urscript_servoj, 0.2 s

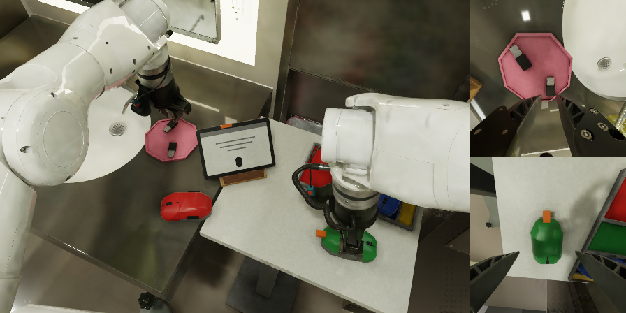R joints 52 -65 -68 -108 64 39 48, 377 -239 66, -2 -21 -98, 99 -11 0, 85. L joints -18 -88 81 -35 53 -58 39, 630 185 48, 15 0 -99, 42 91 6, 28. Camera 85 -56 705, 56 8 -83, 15 -99 0
servoj([0.9122, -1.1336, -1.1926, -1.8855, 1.1206, 0.6886, 0.8451]) # right
rq_move(2) # right
servoj([-0.3149, -1.5429, 1.4206, -0.6025, 0.9337, -1.0159, 0.6721]) # left
rq_move(171) # left

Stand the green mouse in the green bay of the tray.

servoj([0.9136, -1.1367, -1.1951, -1.8855, 1.1239, 0.6856, 0.8431]) # right
rq_move(1) # right
servoj([-0.3108, -1.5433, 1.4230, -0.5951, 0.9381, -1.0170, 0.6767]) # left
